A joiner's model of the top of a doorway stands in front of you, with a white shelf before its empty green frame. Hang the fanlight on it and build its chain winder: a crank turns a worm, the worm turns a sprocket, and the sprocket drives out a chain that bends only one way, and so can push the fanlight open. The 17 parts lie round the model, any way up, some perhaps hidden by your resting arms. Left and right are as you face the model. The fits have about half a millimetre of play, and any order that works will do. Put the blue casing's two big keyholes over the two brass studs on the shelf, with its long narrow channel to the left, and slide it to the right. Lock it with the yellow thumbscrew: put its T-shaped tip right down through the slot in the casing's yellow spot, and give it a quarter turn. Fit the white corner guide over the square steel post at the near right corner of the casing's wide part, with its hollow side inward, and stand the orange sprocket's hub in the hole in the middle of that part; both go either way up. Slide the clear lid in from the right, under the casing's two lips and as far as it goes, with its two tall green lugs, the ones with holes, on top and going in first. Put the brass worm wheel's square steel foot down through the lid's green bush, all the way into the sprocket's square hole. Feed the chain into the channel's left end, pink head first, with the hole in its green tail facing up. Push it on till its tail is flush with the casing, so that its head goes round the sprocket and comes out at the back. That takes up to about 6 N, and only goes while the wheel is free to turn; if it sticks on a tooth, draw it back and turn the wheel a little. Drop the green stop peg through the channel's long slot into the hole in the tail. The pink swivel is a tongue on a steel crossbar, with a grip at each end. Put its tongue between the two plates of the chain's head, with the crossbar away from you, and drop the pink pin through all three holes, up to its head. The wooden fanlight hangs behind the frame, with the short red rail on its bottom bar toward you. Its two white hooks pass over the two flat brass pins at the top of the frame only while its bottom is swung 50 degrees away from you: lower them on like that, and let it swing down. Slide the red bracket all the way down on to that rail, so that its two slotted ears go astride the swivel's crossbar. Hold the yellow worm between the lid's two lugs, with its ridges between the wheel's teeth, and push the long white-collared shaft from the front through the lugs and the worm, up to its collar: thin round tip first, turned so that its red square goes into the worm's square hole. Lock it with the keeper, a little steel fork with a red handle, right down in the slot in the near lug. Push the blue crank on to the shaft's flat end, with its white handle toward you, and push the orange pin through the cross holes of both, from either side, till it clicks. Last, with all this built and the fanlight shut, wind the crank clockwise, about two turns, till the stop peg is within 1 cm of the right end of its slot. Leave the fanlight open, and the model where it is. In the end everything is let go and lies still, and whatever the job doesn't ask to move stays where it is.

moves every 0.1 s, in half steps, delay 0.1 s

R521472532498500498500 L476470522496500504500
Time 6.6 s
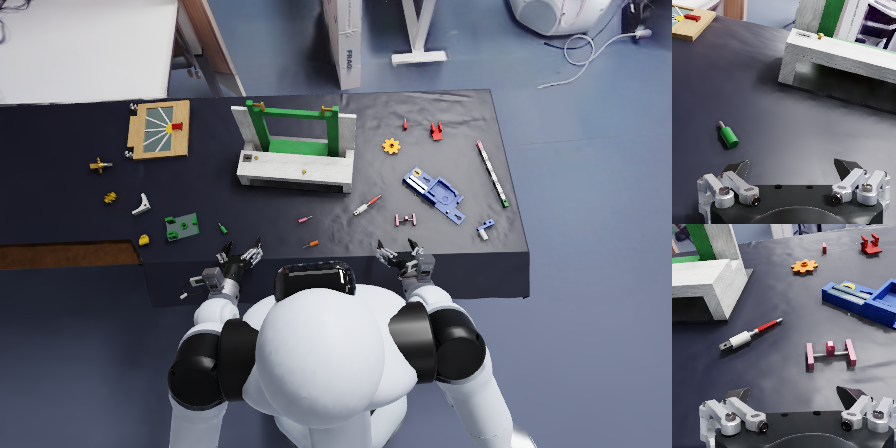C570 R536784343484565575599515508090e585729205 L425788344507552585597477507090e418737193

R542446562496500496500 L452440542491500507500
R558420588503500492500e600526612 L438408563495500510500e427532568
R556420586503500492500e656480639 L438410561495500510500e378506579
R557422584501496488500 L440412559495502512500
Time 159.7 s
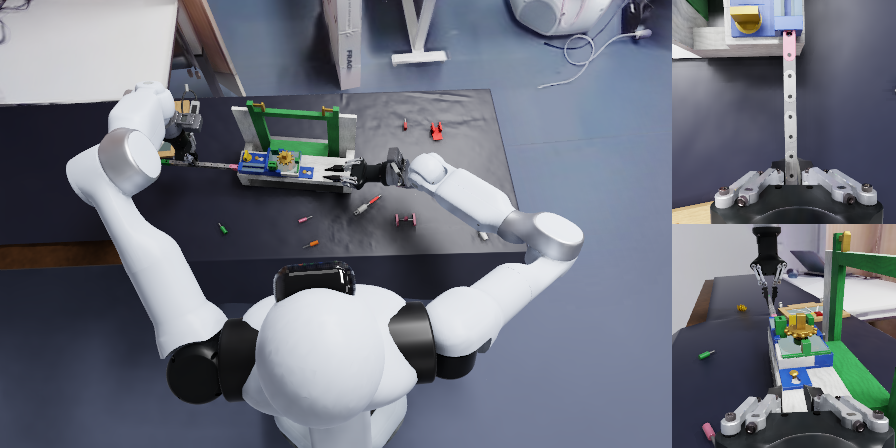C570 R485765386408535518520504598023e612708312 L389769398500600498492498400012e406642325

L514498499
L516500499
L516500499e494498495
L514500497e492498495
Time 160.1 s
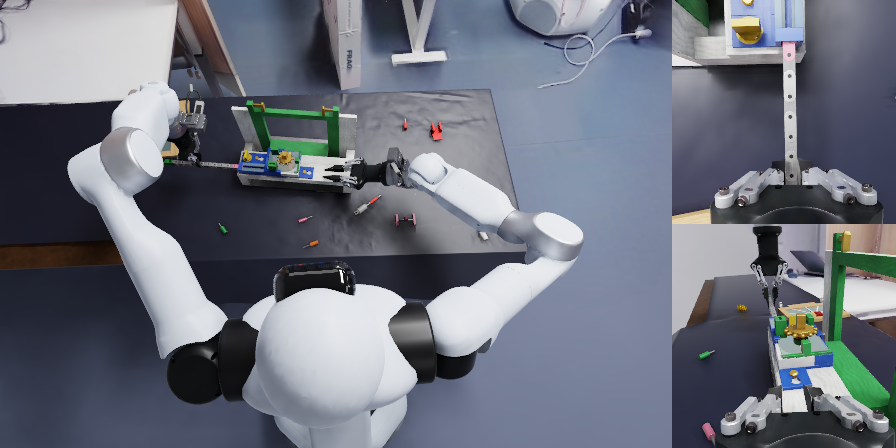C570 R485765386408535518520504598023e612708312 L391769399499600499491498400012e407641325

L514500495
L512498497
L512498499
L514498499
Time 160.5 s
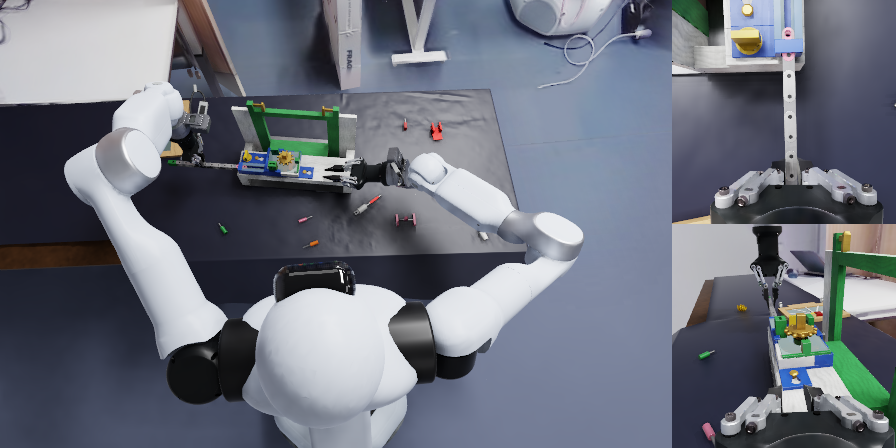C570 R485765386408535518520504598023e612708312 L394769398500600498492498400012e406641325

L514498499
L514498499
L516500499
L516500499e492498495
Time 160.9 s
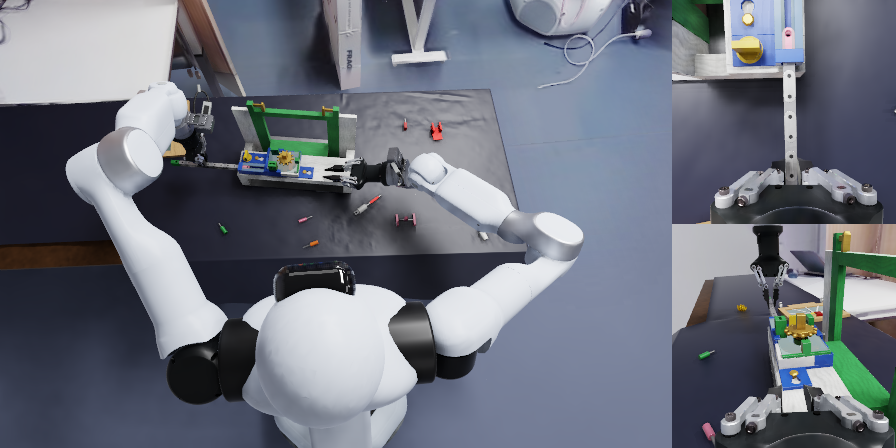C570 R485765386408535518520504598023e612708312 L396769398500600498492498400012e407640325

L514498497e490500495
L516500495
L512498497
L512498499
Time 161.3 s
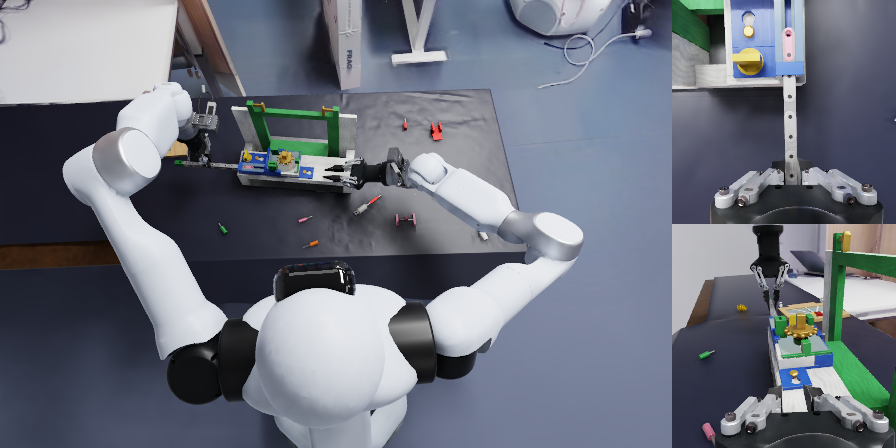C570 R485765386408535518520504598023e612708312 L399769398500600498492498400012e406640324

L514498499
L516498499
L516498499
L516498499e494500497
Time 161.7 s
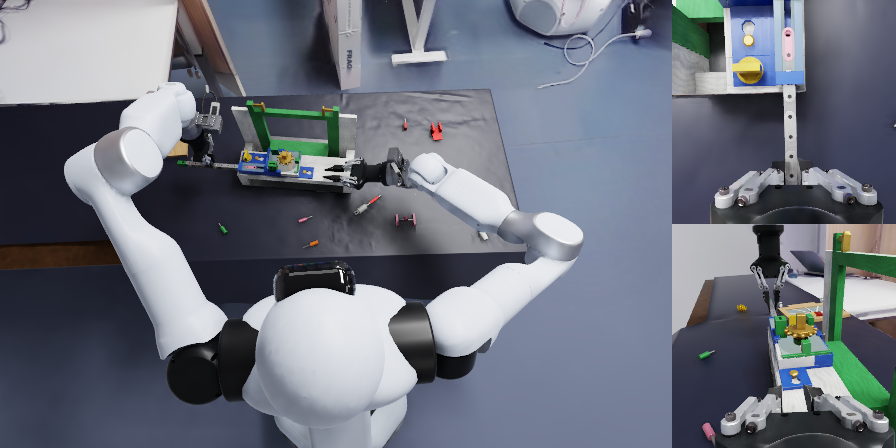C570 R485765386408535518520504598023e612708312 L401769397500600498492498400012e407639325

L514498499e490500495
L514500497
L516500497
L514498497
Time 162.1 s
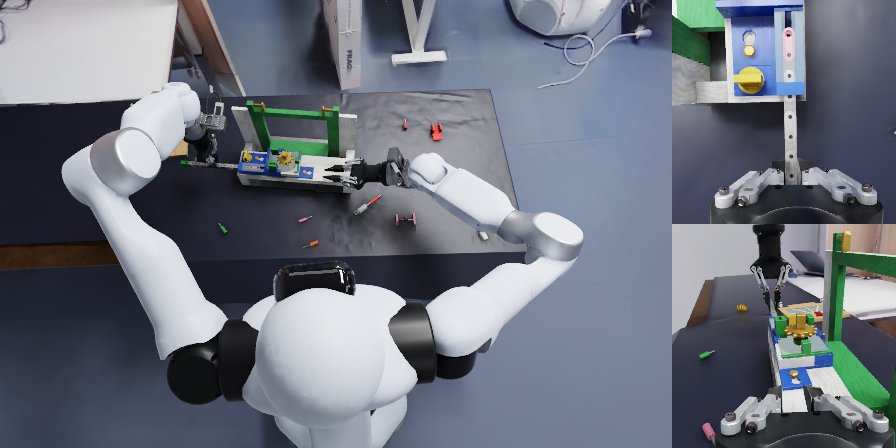C570 R485765386408535518520504598023e612708312 L404769397500600498492498400012e406639324

L514498497
L516498499
L516498499
L516498499
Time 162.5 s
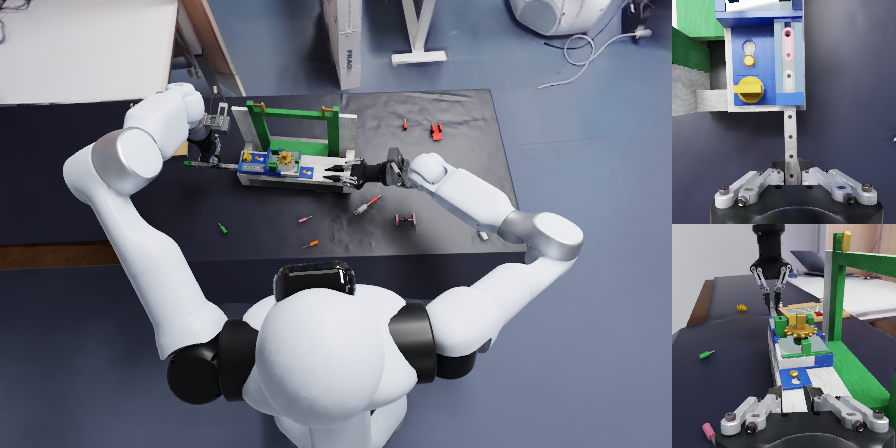C570 R485765386408535518520504598023e612708312 L406769397500600498492498400012e407639324

L516498499e492502497
L514498499e490502497
L516500497
L516500497
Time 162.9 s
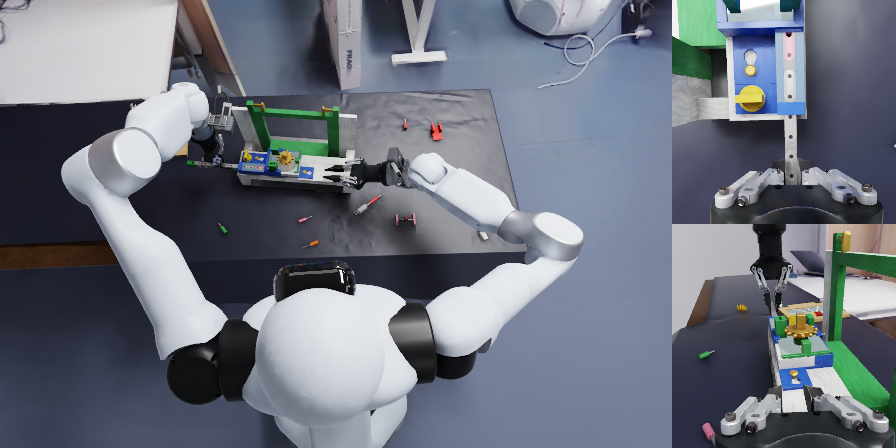C570 R485765386408535518520504598023e612708312 L408769397499600498492498400012e407639324

L516500497
L514500497
L516498497
L514498497
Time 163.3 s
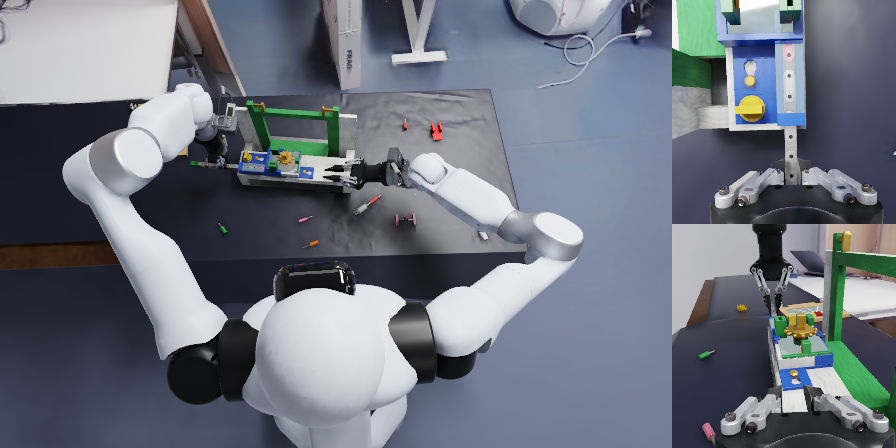C570 R485765386408535518520504598023e612708312 L411769396500600498492498400012e407639324

L514500499e492504497
L516500499e490504497
L516500497
L514500497
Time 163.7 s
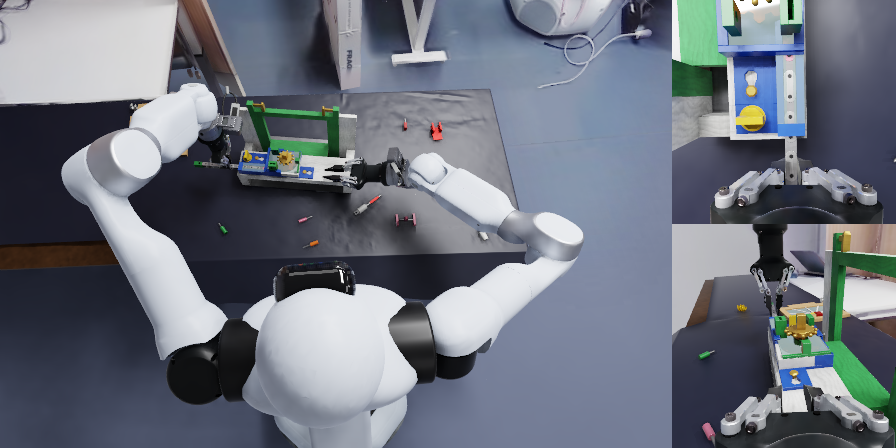C570 R485765386408535518520504598023e612708312 L414769396499600498492498400012e406639324

L516500497
L514500497
L508498499
hold
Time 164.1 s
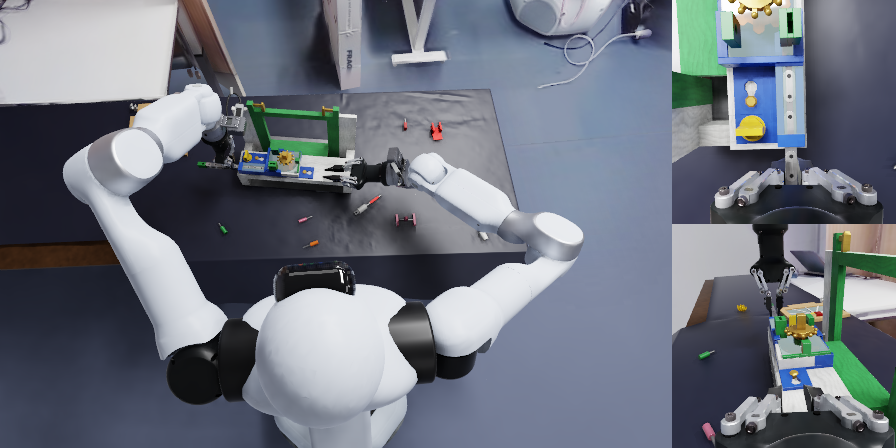C570 R485765386408535518520504598023e612708312 L416769396500600498491498400012e407639324

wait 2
L502498498500500500515
L502500500500500500515
L500500500500500500513
hold
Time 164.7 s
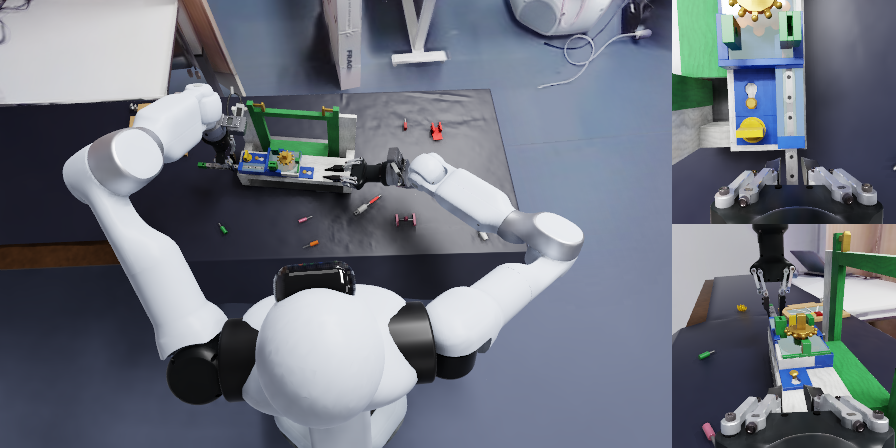C570 R485765386408535518520504598023e612708312 L417769396500600499491498400025e407639324

hold
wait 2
L472502501499498486500
L441500505499498472500
L445500507500496480500
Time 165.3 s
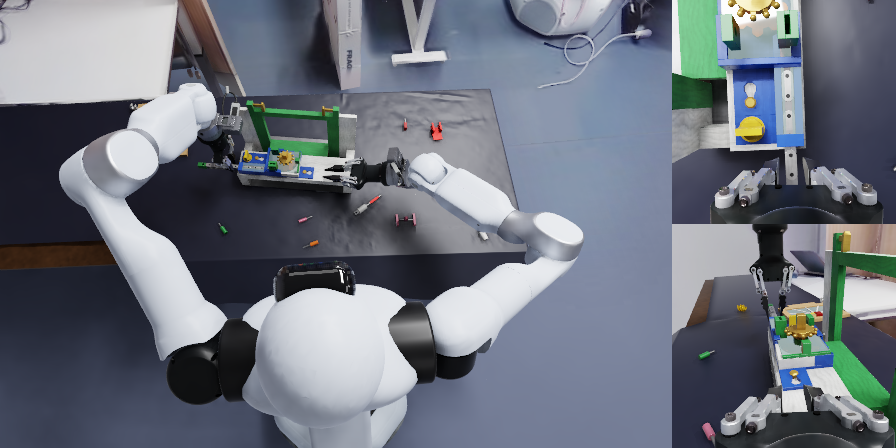C570 R485765386408535518520504598023e612708312 L414769396507600498491498400025e404640323

L451500508500498482500
L455498506498502474500
L443502507500496480500
L459500510499498484500
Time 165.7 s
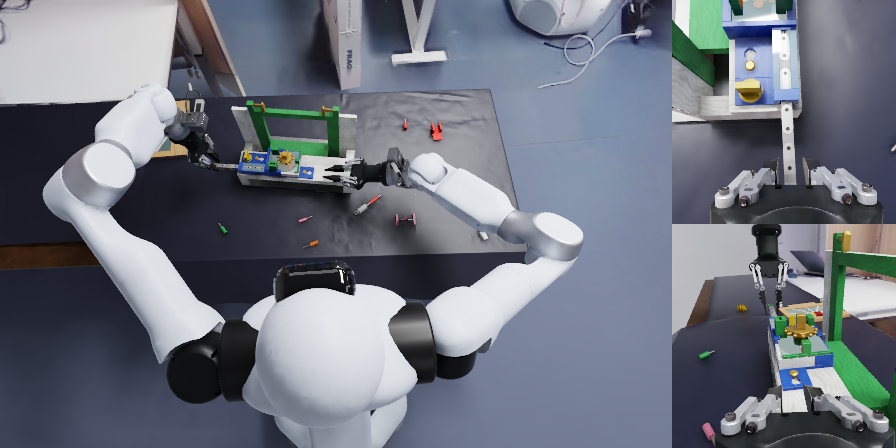C570 R485765386408535518520504598023e612708312 L403769396523597496491498400025e393648321

L471498509499500484500
L465500509501498486500
L471500505501498488500
L480500504501500490500
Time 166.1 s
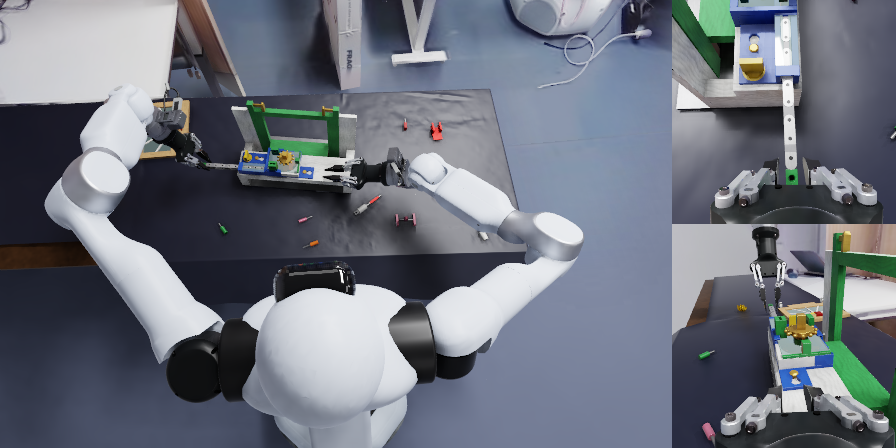C570 R485765386408535518520504598023e612708312 L397769397534594496491499400025e389656320

L484500505
L486500505501500494500
L488498503501500492500
L482502502499498494500
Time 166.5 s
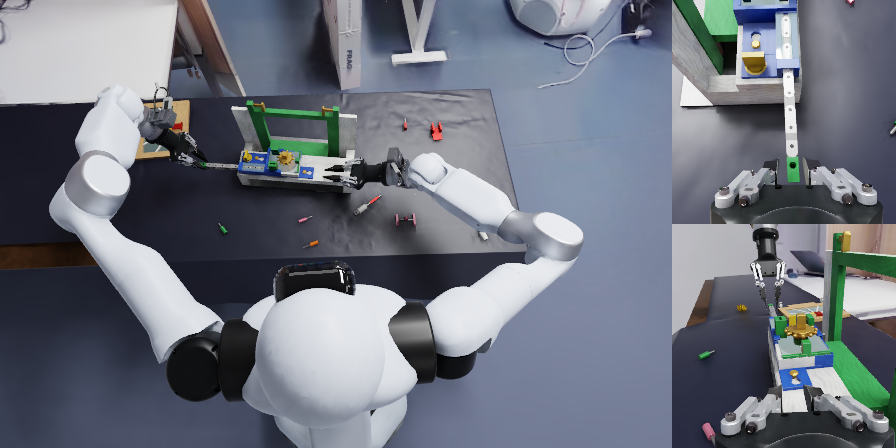C570 R485765386408535518520504598023e612708312 L394769398539592496491499400025e387660320

L484500503499498494500
L489500505500500496475
L496500504502500498475
L500500502502500500485
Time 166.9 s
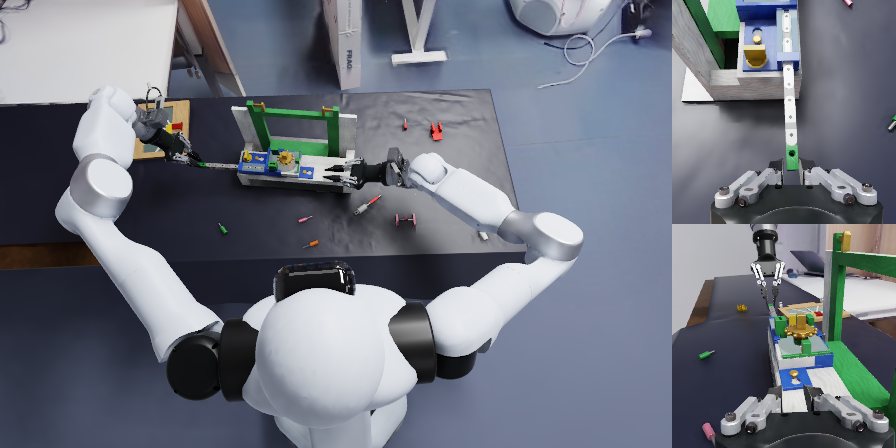C570 R485765386408535518520504598023e612708312 L392769398541591495492499400012e387664321

L500500500500500500489
L500500500500500500489
L500500500500500500489
hold
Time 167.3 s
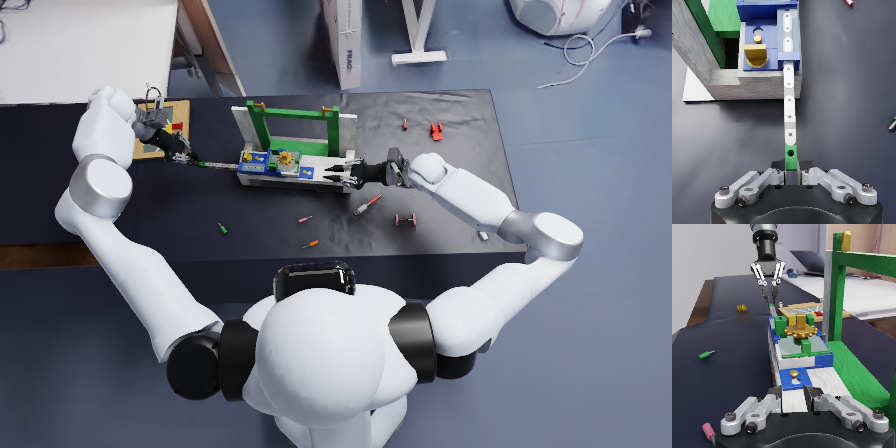C570 R485765386408535518520504598023e612708312 L392769398541591496492499400012e386664321

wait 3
L500498498
L498496498500500502490
L504496498
L510498499
L512500497
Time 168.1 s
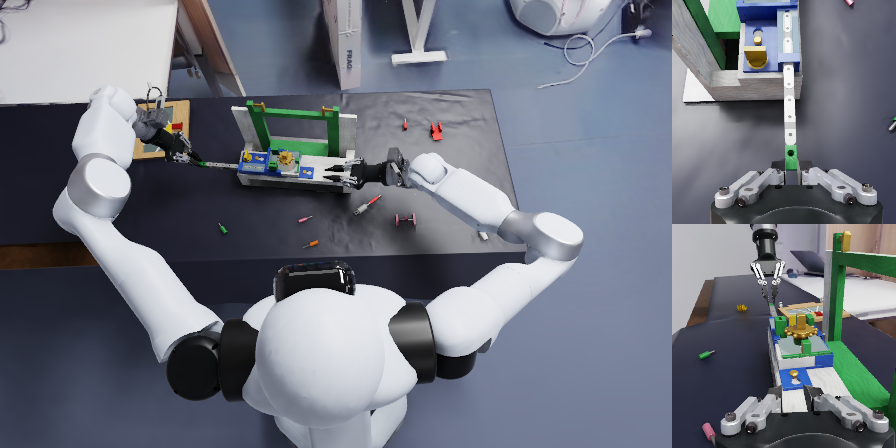C570 R485765386408535518520504598023e612708312 L393768398541591496492499400012e386662320

L512500497
L512498499
L510498499
L512500499
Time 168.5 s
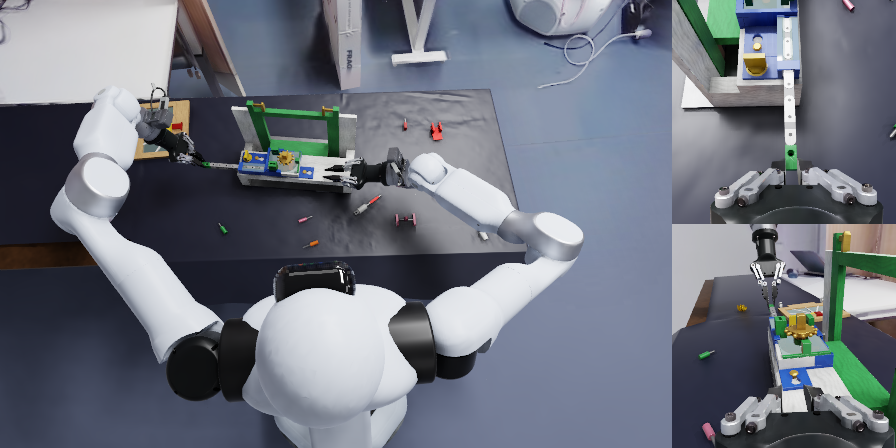C570 R485765386408535518520504598023e612708312 L395768398541591496492499400012e387661320

L514500499
L512500499
L512498499
L514498497
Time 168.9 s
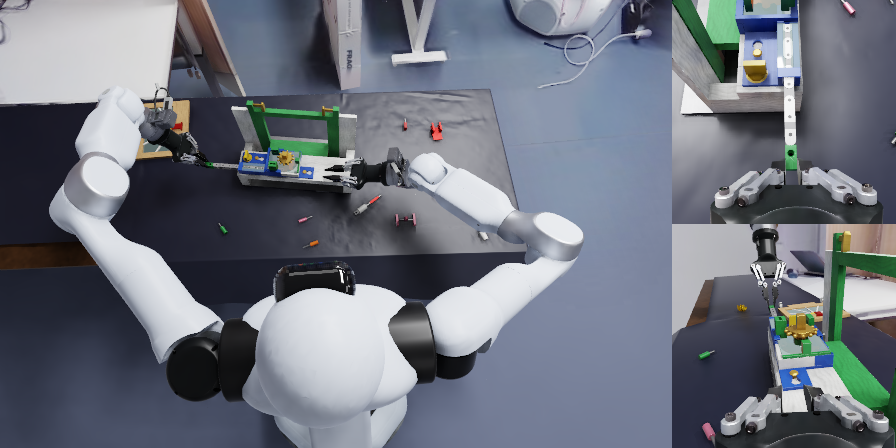C570 R485765386408535518520504598023e612708312 L398768398541591496492499400012e387660320

L512498497
L512500499
L514500499
L514500499
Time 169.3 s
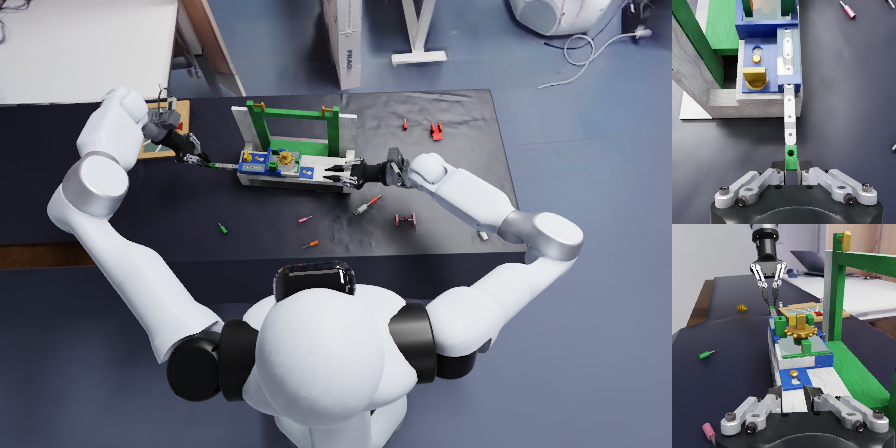C570 R485765386408535518520504598023e612708312 L400768397541591496492499400012e387659320

L512498499
L512500499
L512500499
L514500497
